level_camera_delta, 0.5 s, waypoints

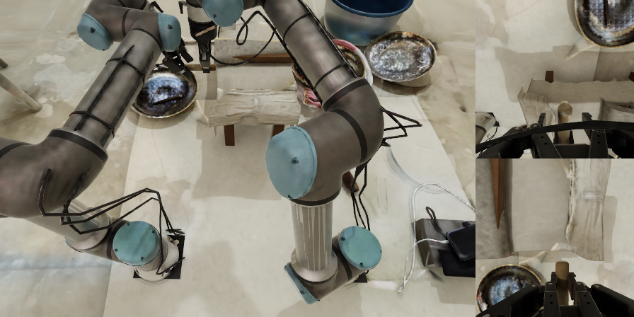R -102 613 688, -4 100 0, 2 0 -100, 20. L -158 611 686, 49 87 1, -2 0 100, 59. Camera 986, -1 87 50, 100 1 0

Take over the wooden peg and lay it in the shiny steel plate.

R497496499500500500480 L500500500500500500496
